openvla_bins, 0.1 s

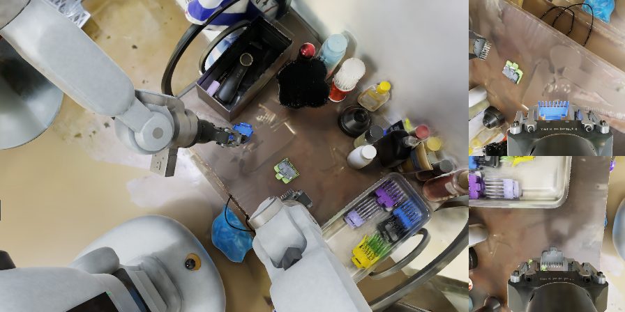R 122 101 899, 14 -6 99, -76 63 15, 38. L 6 -45 927, 54 3 84, -81 -28 52, 50. Camera 962, 0 -19 -98

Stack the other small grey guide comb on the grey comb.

128 129 128 131 126 161 65 125 128 127 118 141 125 94
